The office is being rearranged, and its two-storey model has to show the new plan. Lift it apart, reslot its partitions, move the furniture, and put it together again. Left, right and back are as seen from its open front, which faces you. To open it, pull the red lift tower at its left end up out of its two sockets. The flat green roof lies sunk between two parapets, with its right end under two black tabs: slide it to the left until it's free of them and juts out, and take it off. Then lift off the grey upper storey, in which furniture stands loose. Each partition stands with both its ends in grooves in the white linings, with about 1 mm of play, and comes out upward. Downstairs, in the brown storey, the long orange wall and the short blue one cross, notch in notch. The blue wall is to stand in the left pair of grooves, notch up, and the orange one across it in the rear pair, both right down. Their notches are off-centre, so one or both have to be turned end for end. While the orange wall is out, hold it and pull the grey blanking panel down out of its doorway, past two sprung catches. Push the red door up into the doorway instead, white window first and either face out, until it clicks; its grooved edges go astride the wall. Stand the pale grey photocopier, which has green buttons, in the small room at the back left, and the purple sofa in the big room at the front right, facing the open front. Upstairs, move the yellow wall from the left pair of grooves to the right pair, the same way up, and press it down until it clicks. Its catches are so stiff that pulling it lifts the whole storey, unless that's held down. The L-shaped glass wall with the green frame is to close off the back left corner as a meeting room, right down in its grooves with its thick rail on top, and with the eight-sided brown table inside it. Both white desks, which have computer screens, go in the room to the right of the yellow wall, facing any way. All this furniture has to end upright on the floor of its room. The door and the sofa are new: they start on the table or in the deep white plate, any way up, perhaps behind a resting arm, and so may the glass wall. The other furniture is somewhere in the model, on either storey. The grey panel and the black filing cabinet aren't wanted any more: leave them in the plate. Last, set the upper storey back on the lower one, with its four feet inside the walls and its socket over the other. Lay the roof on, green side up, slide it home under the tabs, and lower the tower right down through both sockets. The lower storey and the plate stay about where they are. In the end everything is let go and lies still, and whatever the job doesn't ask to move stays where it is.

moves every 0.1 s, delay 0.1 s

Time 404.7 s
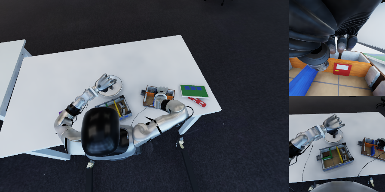C560 R519695364499599511483511402008e533636309 L448666369528571565571440536035e393663306

R501502498
R501502499
R501502498
R501502498
R501502499
R500502499
R501502499499501501528
R501502499499501501528
R500502499499501501518
R500501498
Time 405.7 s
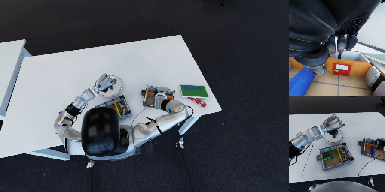C560 R519696364499599511482510402027e533636309 L448666369528571565571440536035e393663306

hold
hold
hold
hold
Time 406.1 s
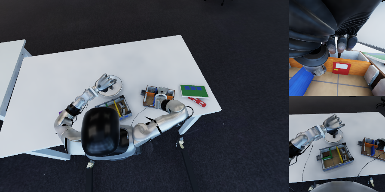C560 R519696364498599510481510402028e533636309 L448666369528571565571440536035e392663305

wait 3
L489501496498494503493
L478502491495487506493
L471501488494482507500
L472500487495481507500
L471501487495480507500
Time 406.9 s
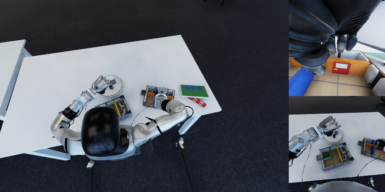C560 R519696364498599510481510402028e533636309 L440668366512577563569448550033e390662301

L470502487495480508500
L469503487495480509500
L469504487495480509500
L469505487495479509500
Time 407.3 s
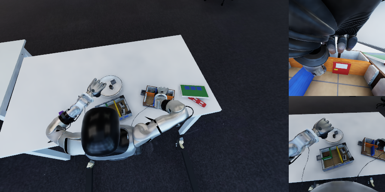C560 R519696364498599510481510402028e533636309 L430669362490582557560459569033e387662296

L468505488495479509500
L468506488495480509500
L468507487494480509500
L468509486494480509500
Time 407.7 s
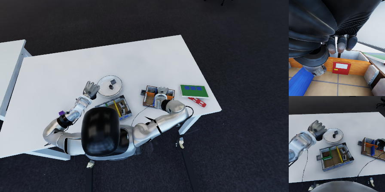C560 R519696364498599510481510402028e533636309 L418672357466583544543472586033e385661293

L468510487494479509500
L467511487494479509500
L467511487494480509500
L467512486493480510500
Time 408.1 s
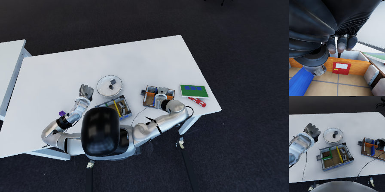C560 R519696364498599510481510402028e533636309 L409675353450582530526481595033e384661292

L467513486493479510500
L466514486493479510500e501507496
L466514486494479510500
L467513487494479510500
